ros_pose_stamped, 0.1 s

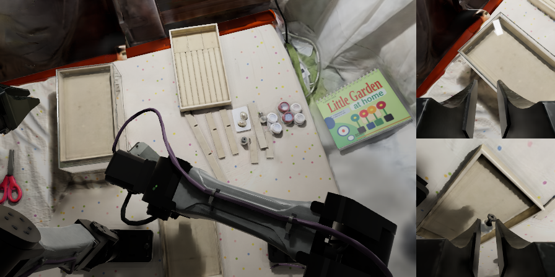R 98 66 70, 5 13 -99, 76 -64 -5, 19. L 299 369 170, 70 -54 -46, -61 -79 -1, 25. Camera 67 5 771, 24 0 -97, 0 -100 0
right_pose: {position: {x: 0.0977, y: 0.0661, z: 0.0701}, orientation: {x: -0.905, y: -0.418, z: -0.050, w: 0.050}}
right_gripper: {position: 0.0187}
left_pose: {position: {x: 0.2986, y: 0.3685, z: 0.1703}, orientation: {x: 0.809, y: -0.278, z: 0.491, w: 0.164}}
left_gripper: {position: 0.0253}

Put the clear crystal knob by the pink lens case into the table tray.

right_pose: {position: {x: 0.0899, y: 0.0595, z: 0.0341}, orientation: {x: -0.907, y: -0.419, z: -0.033, w: 0.019}}
right_gripper: {position: 0.0057}
left_pose: {position: {x: 0.2984, y: 0.3683, z: 0.1702}, orientation: {x: 0.809, y: -0.278, z: 0.491, w: 0.165}}
left_gripper: {position: 0.0258}
